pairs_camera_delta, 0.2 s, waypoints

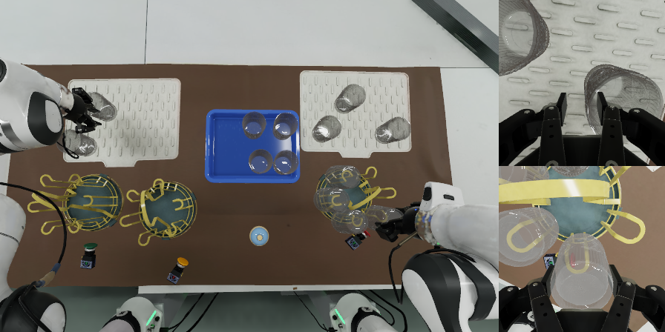R 393 149 676, -2 14 99, 84 -54 9, 68. L -506 -160 790, -4 5 100, -11 -99 4, 40. Camera 856, 2 -12 -99

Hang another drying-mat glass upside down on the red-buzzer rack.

R: position x=-2 y=+10 z=+30 rotation rx=+0.9 ry=+0.0 rz=+0.0 grip=-40 | L: position x=+1 y=-5 z=+0 rotation rx=+0.0 ry=+0.9 rz=-0.1 grip=-40
